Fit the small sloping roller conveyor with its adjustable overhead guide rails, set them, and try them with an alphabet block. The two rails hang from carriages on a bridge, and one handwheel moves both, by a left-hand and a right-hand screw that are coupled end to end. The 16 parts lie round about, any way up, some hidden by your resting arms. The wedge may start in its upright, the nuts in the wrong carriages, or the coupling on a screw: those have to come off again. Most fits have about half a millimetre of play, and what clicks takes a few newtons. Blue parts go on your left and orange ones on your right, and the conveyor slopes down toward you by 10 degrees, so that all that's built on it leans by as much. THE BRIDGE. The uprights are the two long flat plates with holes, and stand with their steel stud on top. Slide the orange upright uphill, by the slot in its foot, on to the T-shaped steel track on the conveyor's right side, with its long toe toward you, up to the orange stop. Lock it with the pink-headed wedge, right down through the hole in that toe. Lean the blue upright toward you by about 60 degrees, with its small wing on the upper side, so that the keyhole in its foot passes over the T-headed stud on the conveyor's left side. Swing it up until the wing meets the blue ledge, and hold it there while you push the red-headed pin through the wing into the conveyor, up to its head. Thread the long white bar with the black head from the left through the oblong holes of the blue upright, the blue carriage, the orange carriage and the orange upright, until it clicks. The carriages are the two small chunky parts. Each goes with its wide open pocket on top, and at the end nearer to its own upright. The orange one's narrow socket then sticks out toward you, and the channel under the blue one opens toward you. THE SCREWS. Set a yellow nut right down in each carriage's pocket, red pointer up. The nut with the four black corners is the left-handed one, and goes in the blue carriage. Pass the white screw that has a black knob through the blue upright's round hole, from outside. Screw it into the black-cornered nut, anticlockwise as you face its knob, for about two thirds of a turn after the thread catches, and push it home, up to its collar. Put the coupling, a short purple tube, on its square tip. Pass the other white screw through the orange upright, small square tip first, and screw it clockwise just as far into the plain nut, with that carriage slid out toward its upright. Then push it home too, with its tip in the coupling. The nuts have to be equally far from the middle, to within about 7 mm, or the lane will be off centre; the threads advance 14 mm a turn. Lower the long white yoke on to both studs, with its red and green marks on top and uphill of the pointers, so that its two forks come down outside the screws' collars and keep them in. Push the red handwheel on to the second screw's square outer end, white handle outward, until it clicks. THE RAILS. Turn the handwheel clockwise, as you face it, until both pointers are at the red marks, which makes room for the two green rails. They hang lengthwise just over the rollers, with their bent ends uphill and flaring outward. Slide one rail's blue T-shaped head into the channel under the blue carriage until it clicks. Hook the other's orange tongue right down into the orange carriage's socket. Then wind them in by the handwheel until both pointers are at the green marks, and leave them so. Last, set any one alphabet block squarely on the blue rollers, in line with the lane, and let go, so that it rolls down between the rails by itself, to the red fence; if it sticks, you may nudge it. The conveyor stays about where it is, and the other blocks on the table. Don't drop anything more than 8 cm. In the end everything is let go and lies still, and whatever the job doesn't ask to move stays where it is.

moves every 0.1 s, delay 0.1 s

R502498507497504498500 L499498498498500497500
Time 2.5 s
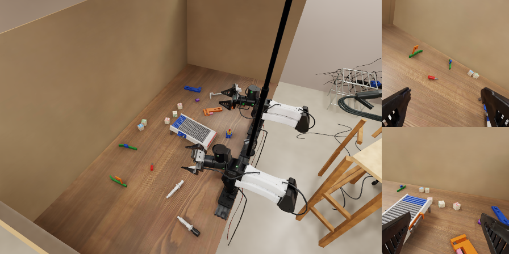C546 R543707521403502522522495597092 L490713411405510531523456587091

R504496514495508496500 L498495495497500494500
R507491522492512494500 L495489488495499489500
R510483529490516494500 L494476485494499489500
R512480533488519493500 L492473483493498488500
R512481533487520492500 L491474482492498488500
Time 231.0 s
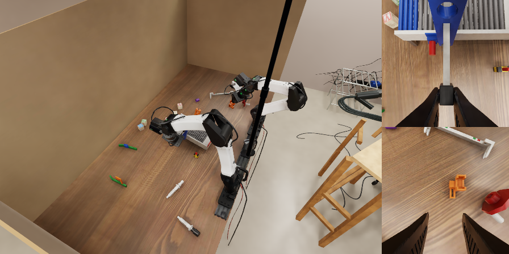C546 R575735545478587544587498548044 L479730454514586549584516448016

R509530499495498500500
R507526497495498500500
R504522495495498501500
R499520496495497502500
R496518498495497502500
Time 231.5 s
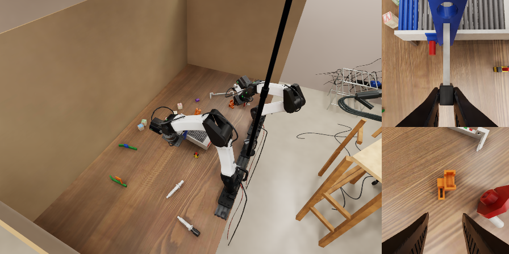C546 R578741548479586546589497546044 L479730454514586549584516448016

R495518498495497502500
R495518497495497502500
R495518496496497502500
R496518496496497502500
R497516494495497502500
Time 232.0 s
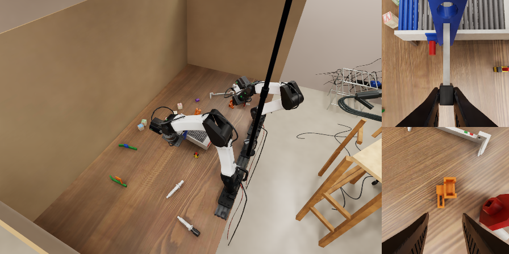C546 R577743551478585548589497546044 L479730454514586549584516448016

R498514492495497502500
R498513492495497502500
R498512491495497502500
R498512491495497502500
R499512491495497502500
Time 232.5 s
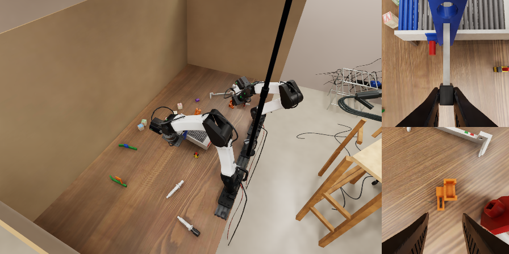C546 R577744551478585547589498546044 L479730454514586549584516448016

R498509493495497501500
R498505495497498501500
R498502498
hold
hold
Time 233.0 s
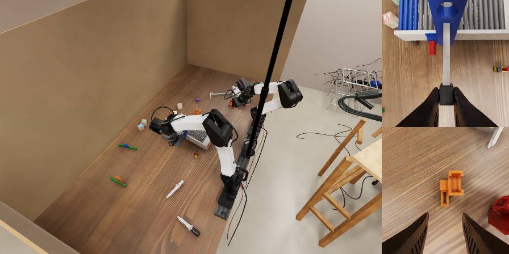C546 R576747549476587543588501548044 L479730454514586549584516448016

hold
hold
R499506503
R497511506
R499512503
R501512502
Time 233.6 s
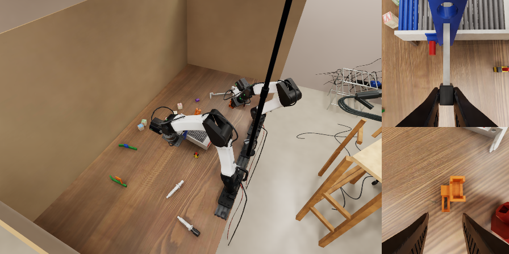C546 R575749551475586544588501548044 L479730454514586549584516448016

R499510504
R499511505
R500510502
R500508502
R499507502
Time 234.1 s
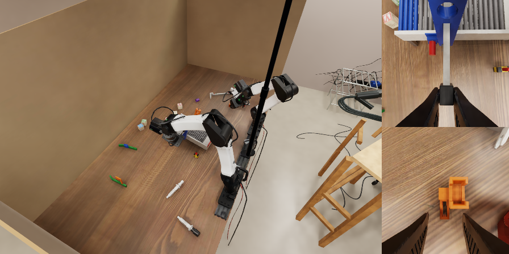C546 R574753553476587544588501548044 L479730454514586549584516448016

R498508503
R499509502
R500506501500500499481
R501504499500500499481
R500500500500500500491
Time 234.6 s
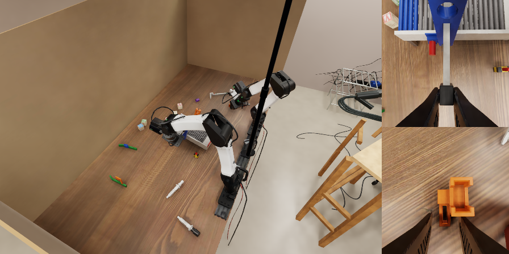C546 R574756553476587543588500548026 L479730454514586549584516448016

hold
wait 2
R500500501500500500493
R500499501500500500493
hold
hold
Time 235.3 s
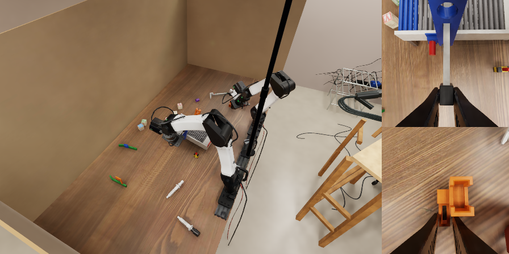C546 R574756553476587543588500548020 L479730454514586549584516448016

hold
hold
R499499500500500500481
R499499500500500500481
R499499500500500500488
R499499501500500500488
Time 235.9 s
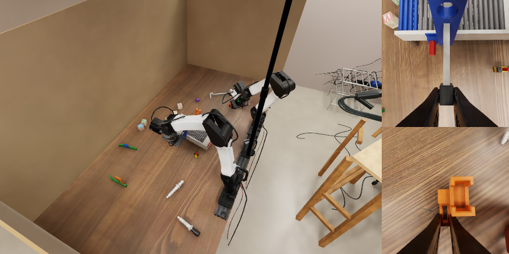C546 R574756553476587543588500548013 L479730454514586549584516448016

R499499501500500500488
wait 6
R498482504502500501490
R496464507504500502490
R480459506505497509490
R467463502505495515490
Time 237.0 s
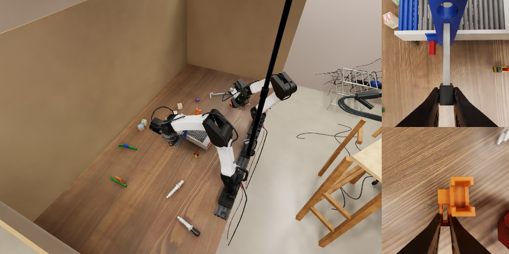C546 R572747554473586544587502549013 L479730454514586549584516448016

R464476492501493516490
R458476484498491519490
R451469482498489522490
R447462478498487525490
R446459474497486525490
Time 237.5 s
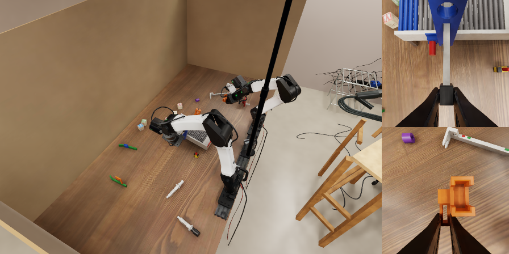C546 R555738548448577537576521561013 L479730454514586549584516448016

R449458468495485524490
R450457464493484524490
R453454458493483523490
R455451454492482523490
R459449450492483522490
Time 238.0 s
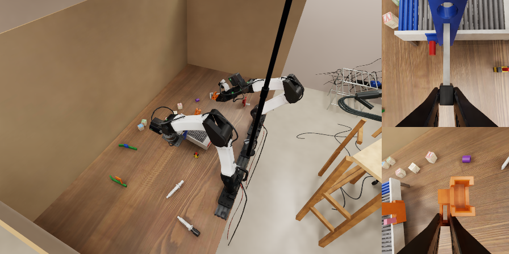C546 R536722533422561517551544574013 L479730454514586549584516448016

R462448447491483520490
R466451450493487517490
R468452455495492515490
R468456461497500512490
R468458468500507510490
